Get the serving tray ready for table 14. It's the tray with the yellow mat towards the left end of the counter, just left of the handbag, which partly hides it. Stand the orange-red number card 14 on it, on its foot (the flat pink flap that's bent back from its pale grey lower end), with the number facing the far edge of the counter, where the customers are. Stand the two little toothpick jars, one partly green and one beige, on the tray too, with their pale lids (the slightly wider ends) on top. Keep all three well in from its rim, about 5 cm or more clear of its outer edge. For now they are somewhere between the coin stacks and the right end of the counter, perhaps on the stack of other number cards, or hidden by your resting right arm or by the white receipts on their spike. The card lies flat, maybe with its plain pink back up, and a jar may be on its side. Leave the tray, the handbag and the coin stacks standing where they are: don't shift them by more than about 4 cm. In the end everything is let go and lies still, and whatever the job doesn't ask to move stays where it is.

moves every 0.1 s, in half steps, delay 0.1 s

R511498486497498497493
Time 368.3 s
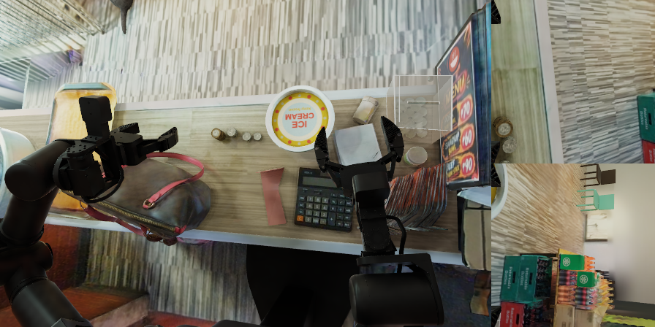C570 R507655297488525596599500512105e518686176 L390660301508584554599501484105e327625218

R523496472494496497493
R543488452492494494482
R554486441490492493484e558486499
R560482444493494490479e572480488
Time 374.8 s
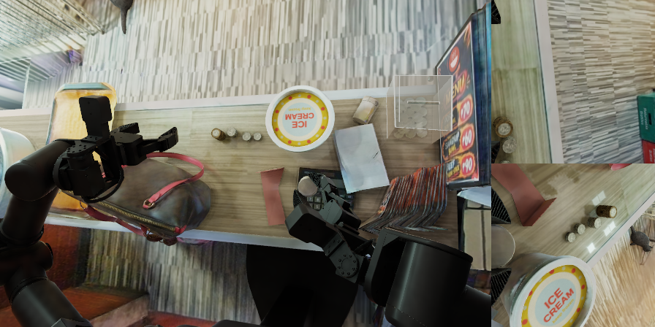C570 R478670264455567559564478574043e570639194 L390660301508584554599501484105e327625218

R389500521500472497500
R374504531494470494500
R364504544487468493500e389496661
R368510548477470491500e385466646
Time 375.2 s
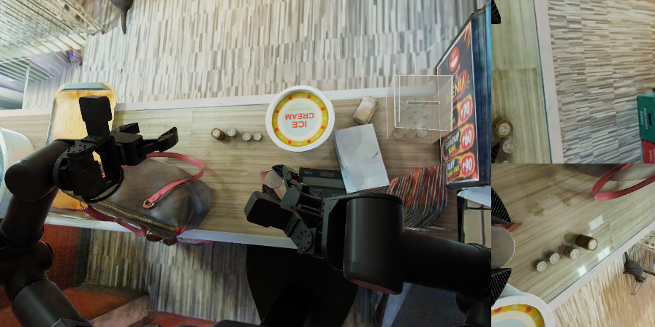C570 R454672269446571545547480586043e553645219 L390660301508584554599501484105e327625218

R380516555478474488500
R383520555476476490500
R415546539482484493500e427462557
R446570525489490494500e467472526
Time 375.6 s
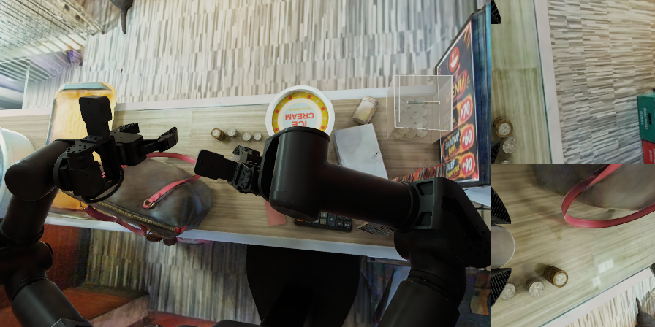C570 R431677280445580525532492595043e534641238 L390660301508584554599501484105e327625218

R477584511494494494500
R489576503
R493556496
R500544494
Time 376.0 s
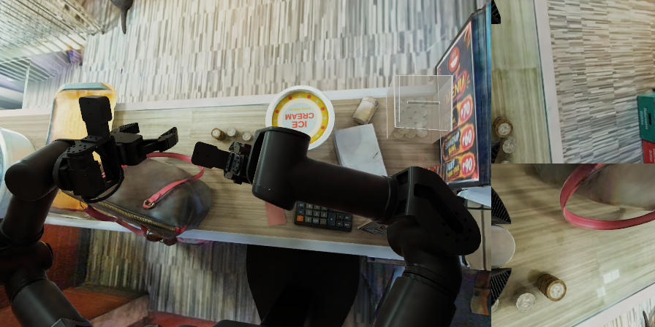C570 R428692282446582522529494596043e532639240 L390660301508584554599501484105e327625218

R500528497e507494499
R500524497e508492500
R501512501
hold
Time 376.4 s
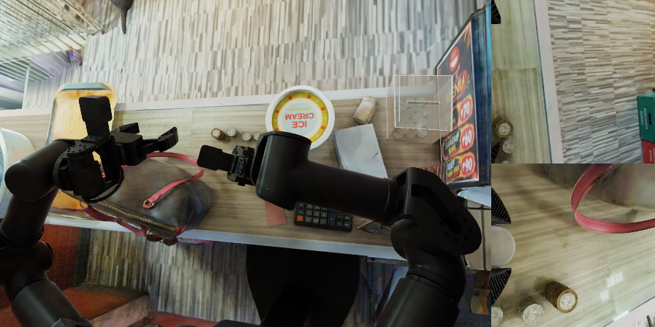C570 R428697281446582521529495596043e533640239 L390660301508584554599501484105e327625218

hold
hold
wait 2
R500502500500500500521
R500502500500500500521
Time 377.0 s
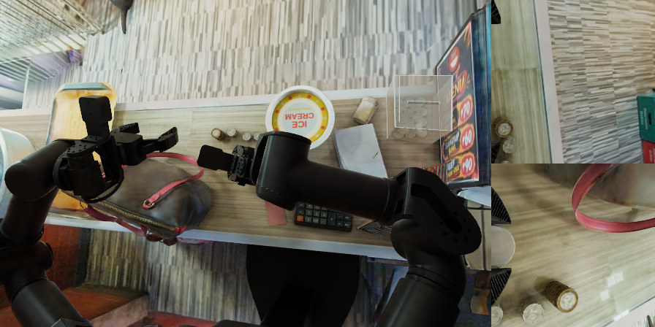C570 R428697281446582521529494596046e533640239 L390660301508584554599501484105e327625218

R511486494500500500517
R521470490500500500506 Le494482497
R527432493503498500500 L509492497503508500495e493476496
R530402496 L514482495506516500495
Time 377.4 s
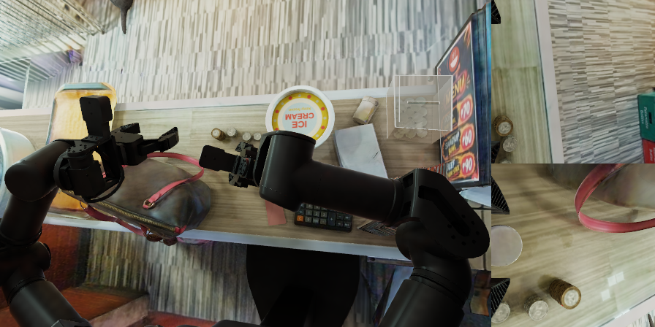C570 R432691280447582520528495596062e537635239 L391660301510583555598500482105e327623218

R545398537524484493500 L531464489508532500485
R560410573544470488500e561398491 L543452486511544500486
R575426577546462481494e571392475 L554442487514552500477
R584436572541460476494 L560446484513556502483
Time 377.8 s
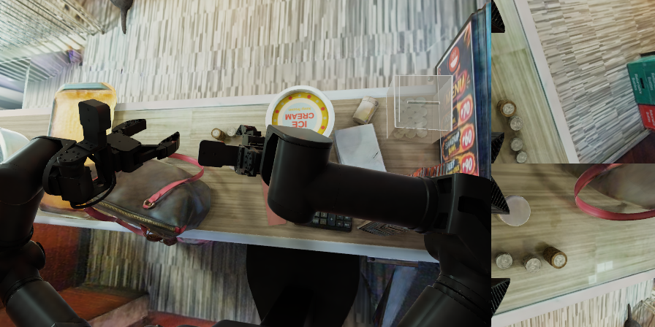C570 R443672292447580530510470595061e545621237 L400652297526580554589503454087e329621221

R601456566530458471494 L562466481508556509482
R617472562517458466500 L564488480505556517489
R632494558501462460500 L563514478501552524493e543470553
R635506550491464456500 L557528481498544527500e531438537
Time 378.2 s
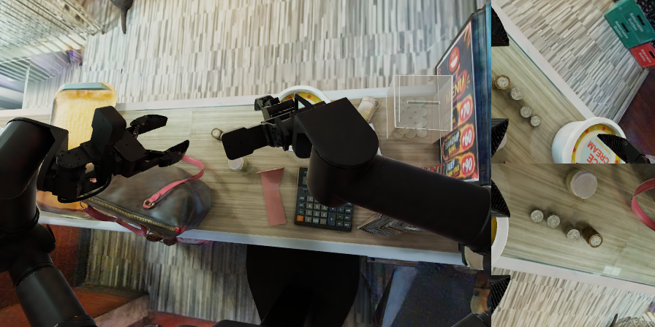C570 R464665303457587525471461587056e553608232 L413650293538582544563512423070e336618230

R634512546486466455500 L550544477498542535500
R628514543484466455500e467496526 L553554474497544540500
R627514544484466455500e454504536 L556562471495548541500
R621516541484466457500 L554562472497548542500
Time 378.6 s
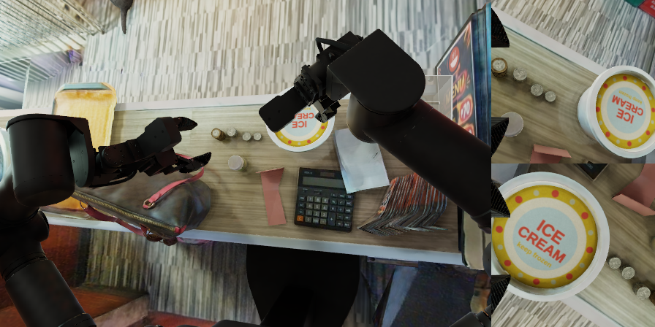C570 R491668311485599507438485577056e548604236 L424661289527591531531522408069e346606239

R611524534484466460500 L540578467487542541500e577446542
R603530528483468463500 L524590465475534538500
R566552508486470472500 L499586473471522534500
R535568493488474479500 L490576479473514527500
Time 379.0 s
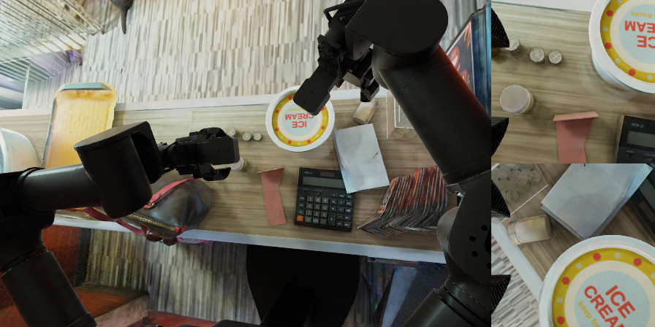C570 R511673316511599496421511560056e537606243 L431677282509599512501512401069e360597246

R513564485489478486500 L489556489480506517500e548466509
R504548487493484490500 L492540491484504513500e540468506
R502524493496492496500e487498504 L491516503494502508500
R499510496e491494503 L496506501
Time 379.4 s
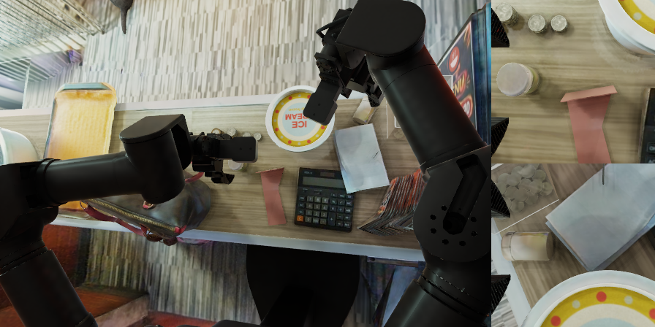C570 R513683314519598492415520549056e532609245 L430686280500600500497500400069e368593248

R501500501
hold
R496502499
hold
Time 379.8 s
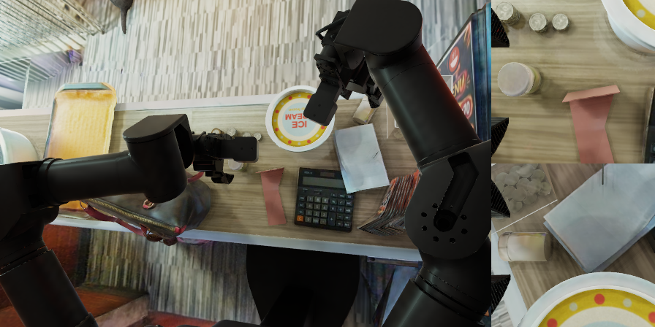C570 R513683314519598492415521549056e531609246 L430686280499600500497500400069e368593248

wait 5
L500516503
L501532504
L500542503
L500542503
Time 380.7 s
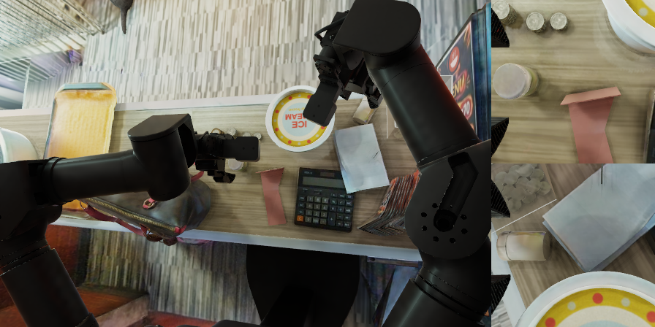C570 R513683314519598492415521549056e531609246 L430690281500600500497500400069e369595249

L501540501500498500494e510506504
L500538500500500500494e510502504
L497530503501500501494
L497526503
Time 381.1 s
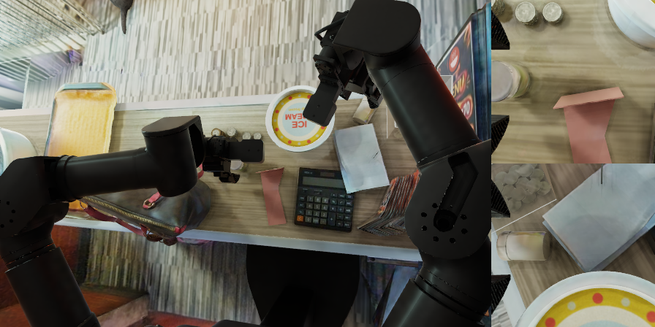C570 R513683314519598492415521549056e531609246 L430697281500600500497500400064e371597250

L499518499500500500487
L499508499500500500487
L500502503501500499487
L499502501501500499487
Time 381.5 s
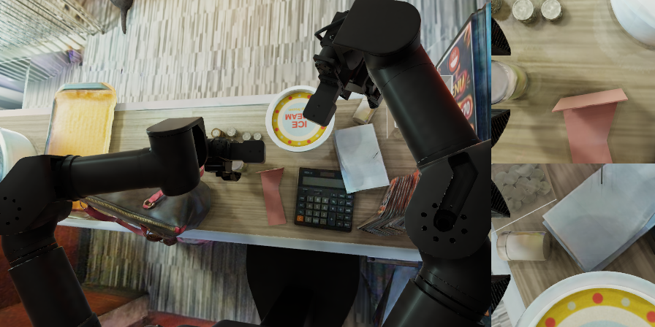C570 R513683314519598492415521549056e531609246 L430699281500600500497500400051e371598250

L499502501500500500487
L500500500500500500487
L500500500500500500487
L500502500500500500494
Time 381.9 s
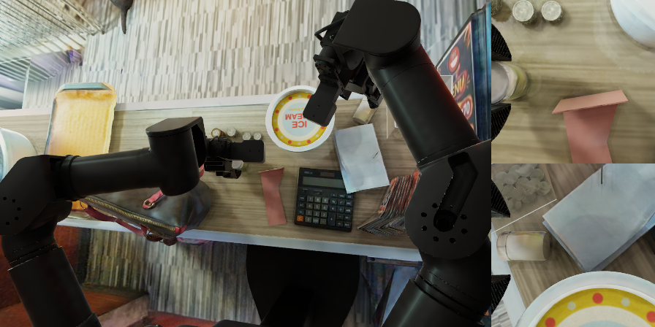C570 R513683314519598492415521549056e531609246 L430699281500600500497500400042e370598250

L500502497500500500494
L500502497500500500494
L500500500500500500504
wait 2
L500482497
L500464497
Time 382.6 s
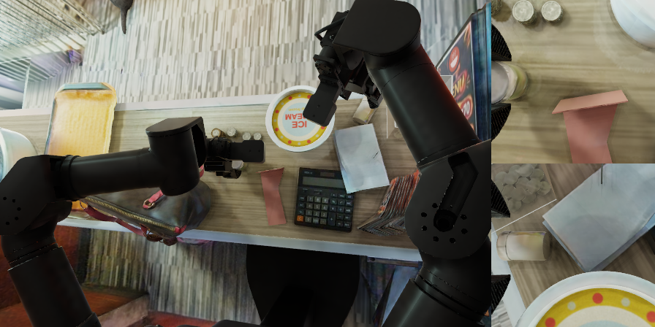C570 R513683314519598492415521549056e531609246 L430699281500600500497500400042e370596250

L504424510504500499500
L507396521509500497500
L519392562524500496500
L526402595535500493500e510442482
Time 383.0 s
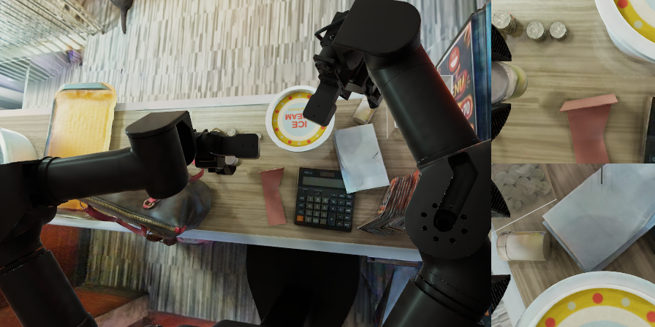C570 R513683314519598492415521549056e531609246 L431681286501600507497507400042e369588247

L480418595531498495500e482448473
L428428578523494500500
L379456545508490506500
L367472518500492506500
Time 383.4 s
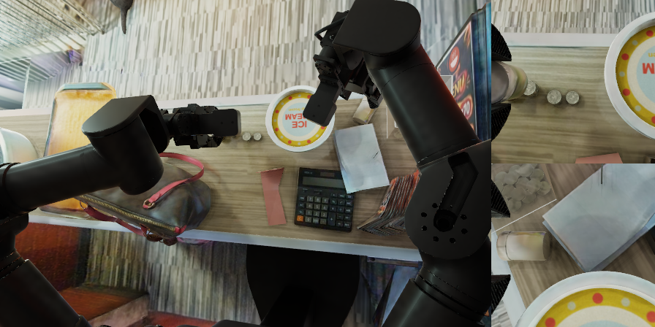C570 R513683314519598492415521549056e531609246 L421667302501597523499523403042e363580240

L356480509496490507500
L357478508496488507500
L357478508496488507500
L357480508496490507500
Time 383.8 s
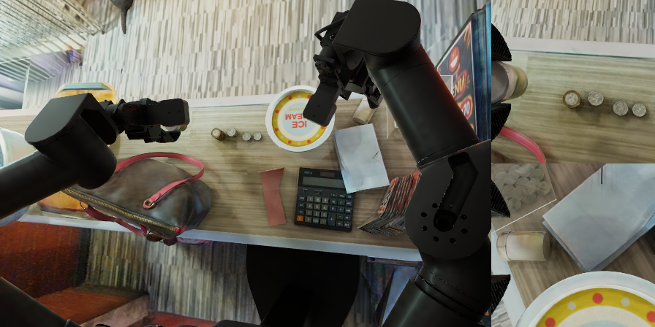C570 R513683314519598492415521549056e531609246 L392663304495598520505520402042e349577231

L356480509496490507500
L356478509496488507500
L357478511496488507500
L357480511497488506500
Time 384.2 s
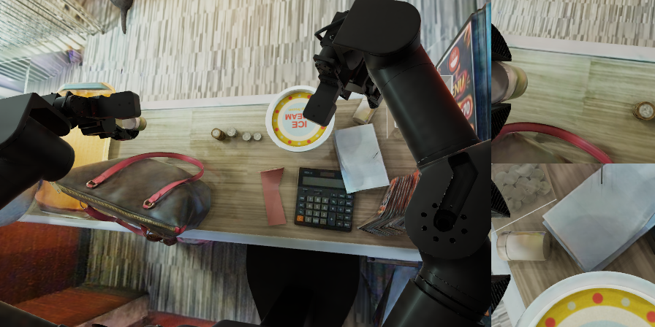C570 R513683314519598492415521549056e531609246 L363659306488598515510517402042e340577222

L356480509496488504500
L354480508494488506500
L354490500494482506500
L354500491496478504500
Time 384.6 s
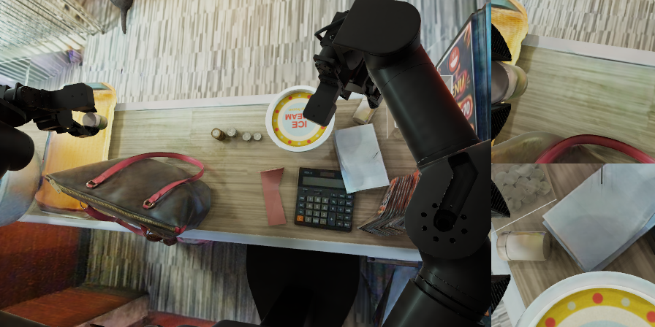C570 R513683314519598492415521549056e531609246 L334655307483598510517513402042e334579217

L357516477496474501500
L363526469494468500500
L372544452493462498500
L379556442494458497500
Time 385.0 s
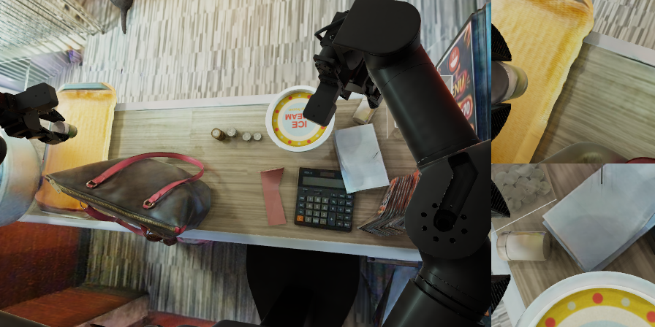C570 R513683314519598492415521549056e531609246 L307659302481598503537510408042e330585215

L388568431494454494500
L398574427494454494500
L401578424494452494500
L401578424494452494500
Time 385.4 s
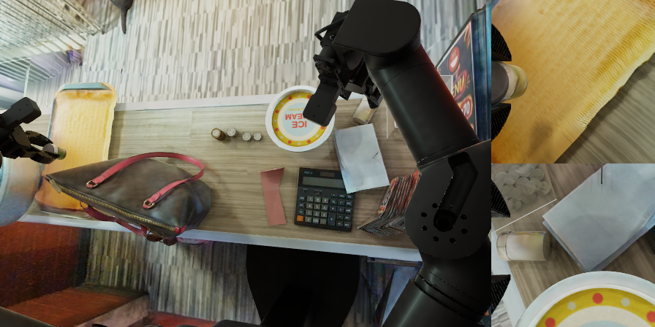C570 R513683314519598492415521549056e531609246 L285673287486599494565505425042e327593214

L403574427496454496500
L408572431496456496500
L436560448507472490500
L459548461519486488500
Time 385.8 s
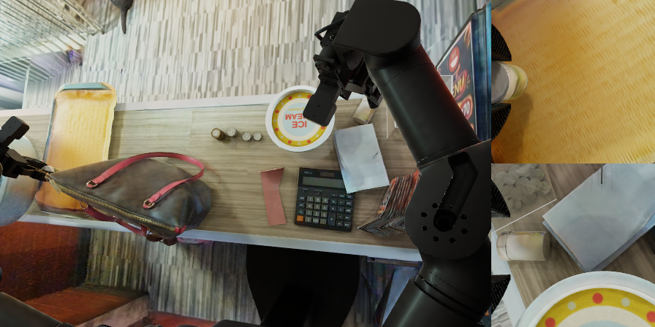C570 R513683314519598492415521549056e531609246 L268687274493599490584500445042e325602215

L482534479520494489500
L496526493514498492500
L504520504507502496500
L503520503
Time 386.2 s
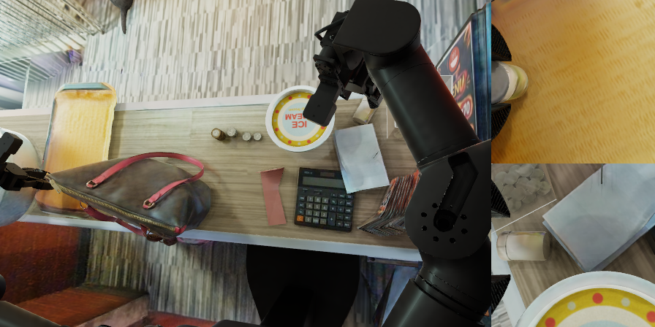C570 R513683314519598492415521549056e531609246 L266693271499600499585500447042e322606209

L500514500
L499506501
hold
hold
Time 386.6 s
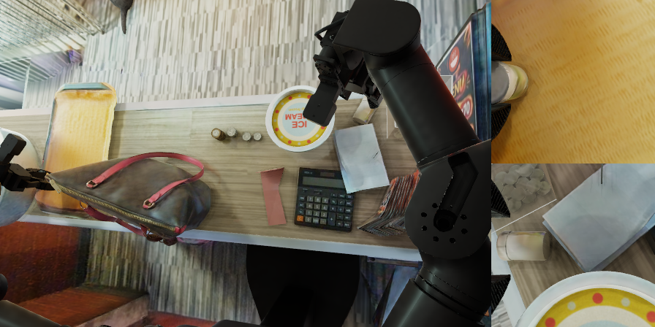C570 R513683314519598492415521549056e531609246 L266695270499600499585500447042e322607209

hold
hold
hold
L499504501
L500508500
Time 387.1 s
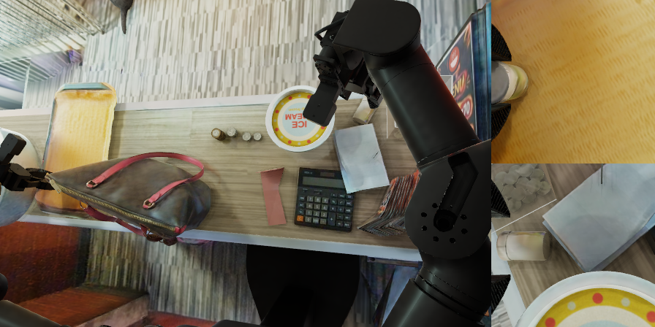C570 R513683314519598492415521549056e531609246 L266695271499600500585500447042e322607210

L499508499
L500508500
L500510500
L500508500
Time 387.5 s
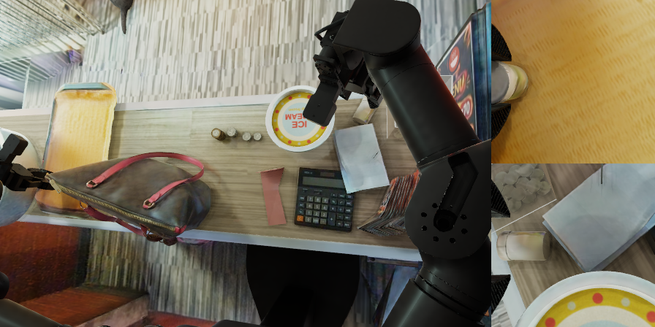C570 R513683314519598492415521549056e531609246 L266697271499600500585501447042e322608210

L499508499
L500510500
L500500500
L500500500
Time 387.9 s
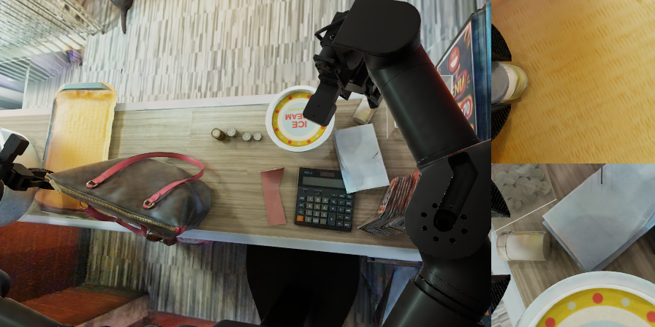C570 R513683314519598492415521549056e531609246 L265697271499600500585501448042e322608211

hold
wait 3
R503516497 L500502497500500500522
R506534494 L500502497500500500522
R511554489499502499500 L500482500500500500518
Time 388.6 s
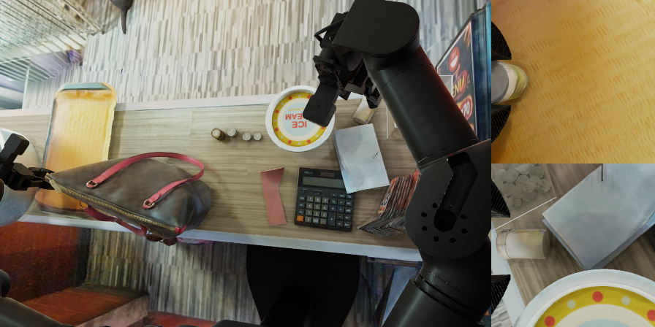C570 R513686314519598493415520549056e531610246 L266697271499600500585501447057e322607210

R511562486 L499462499500500500507
R511556486499502499500 L506424503
R511546489 L511396506501498496500
R510540493 L553402540513500485500
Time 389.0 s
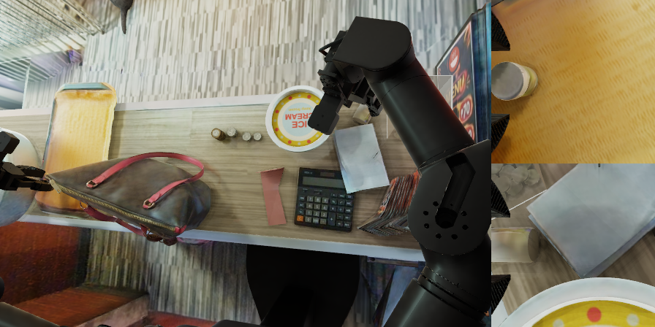C570 R515696312520598493416521550056e533614245 L266684271500600499585500447063e321604208

R509538494 L590424566520500475500
R510534496 L609434575522500468500
R509530497 L609432575522500468500
R504518499500500500494 L612432575520502469500
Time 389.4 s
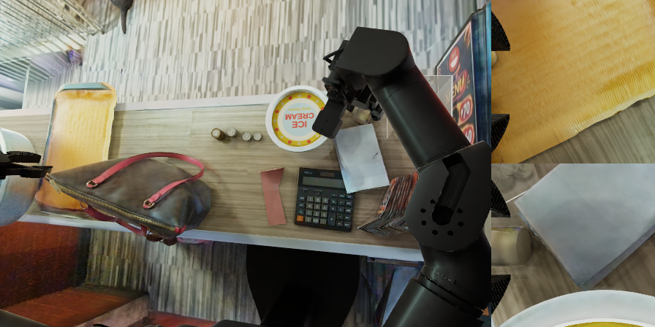C570 R516703311520598493416521550056e533616245 L286670285520597514585490448063e322599207

R503506497500500500494 L612434572520504469500
R501500499500500500487 L618438564517506472500
R503500500500502500487 L622446554516508473505
R503500500500502500487 L630450541516512479505
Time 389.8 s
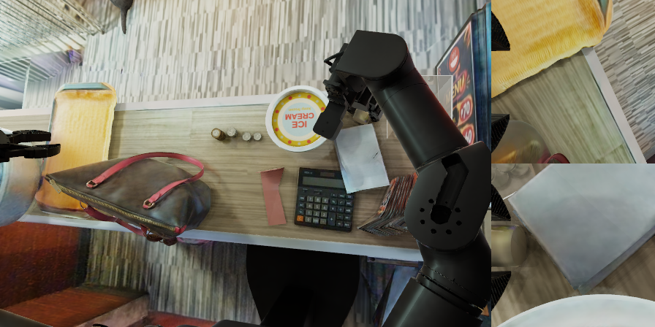C570 R516704311519598492416521550044e533617245 L310658298541588524579479443064e323596208

R501500501500500500487 L635454530513516482500
R500500500500500500487 L636462516510518485500
R501500499500500500494 L631468509510520487500
R500500500500500500494 L613474504507518490500
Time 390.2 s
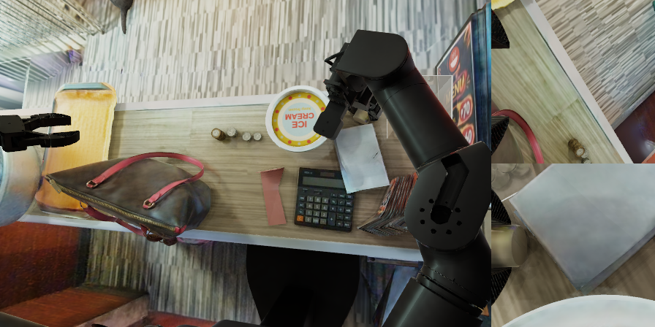C570 R516704311519598492416521550040e533617245 L338651303553581525569475432067e322595206

R501500501500500500494 L595480503507514493500
R501500501500500500504 L565486501504510496500
L547490499501508496500
L523496500
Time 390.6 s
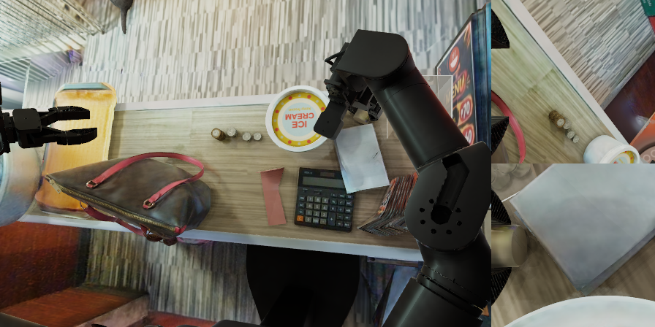C570 R517704311519598492416521551040e533617245 L352647303559577523563475427067e322594206

L508498500
hold
hold
R497482500 L507496502
R494464503 L516494502503502500500
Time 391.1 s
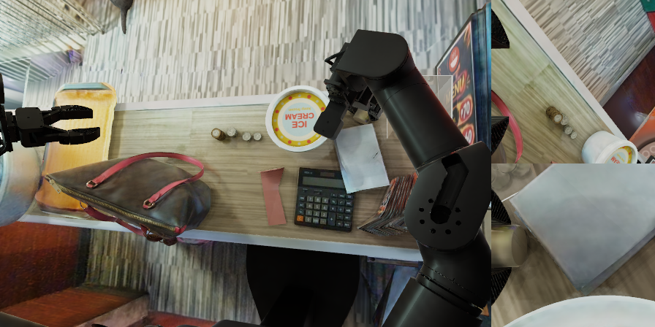C570 R516703311520598492416521550040e533616245 L353647303559577523563474426067e323594207

R489424511 L521494502
R486396517504498499500 L525494500503504497500
R480374534523486495500 L533492502501506496500
R477366545538476491500 L540492501503506497500
